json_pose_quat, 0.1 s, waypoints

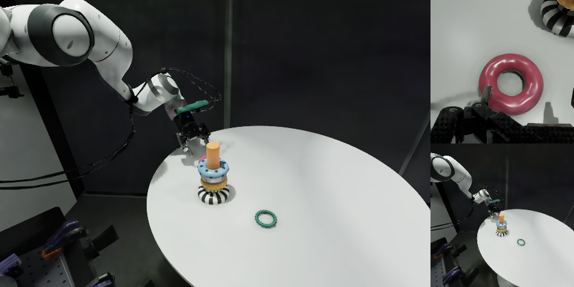R 664 101 54, -1 -66 -75, -100 1 0, 87. Camera 193 -485 512, 60 64 -49, 72 -69 -2
{"arm": {"position": [0.664, 0.101, 0.054], "rotation": [0.252, 0.657, -0.666, 0.250], "gripper": 0.087}}

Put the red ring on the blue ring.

{"arm": {"position": [0.669, 0.105, 0.049], "rotation": [0.255, 0.654, -0.667, 0.251], "gripper": 0.088}}
